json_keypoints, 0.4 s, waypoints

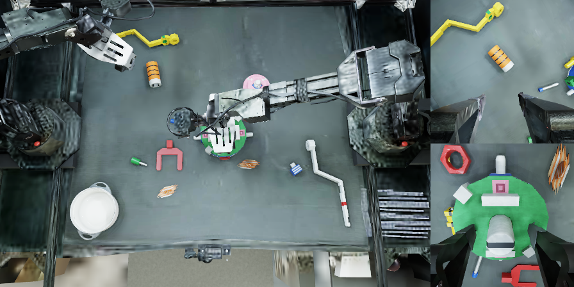R -6 -24 53, -1 1 -100, -100 -6 1, 66. L 142 225 181, 15 -25 -96, -51 -85 14, 40. Camera -264 -1 990, 24 0 -97, -1 -100 0
{"right": {"points": [-5.4, -24.7, 172.9, 36.7, -21.4, 52.6, -49.5, -26.2, 53.3]}, "left": {"points": [124.5, 254.1, 295.8, 127.1, 198.9, 185.1, 157.7, 250.2, 176.7]}}

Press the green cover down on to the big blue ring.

{"right": {"points": [-6.7, -23.7, 184.8, 36.2, -20.9, 64.6, -50.4, -26.5, 64.9]}, "left": {"points": [124.5, 254.1, 295.6, 127.0, 198.9, 184.8, 157.8, 250.5, 176.4]}}
